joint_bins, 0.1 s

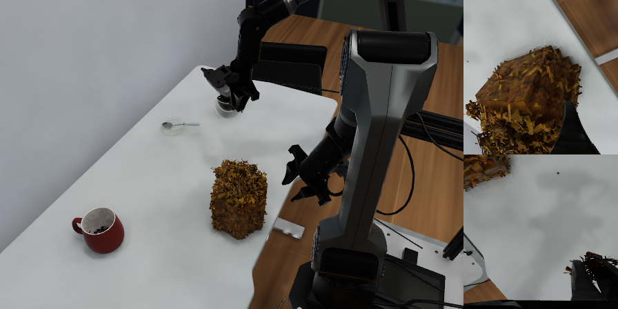R joints 33 118 -82 -2 57 -27, 363 -94 196, 5 3 -100, 86 -52 3, 17. L joints -76 106 -33 52 33 3, 137 88 148, 40 6 -91, -74 61 -29, 39. Camera 39 618 780, 31 -64 -71, -90 -43 0

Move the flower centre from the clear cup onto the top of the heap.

135 127 127 128 129 132 3 128 134 127 134 127 129 108
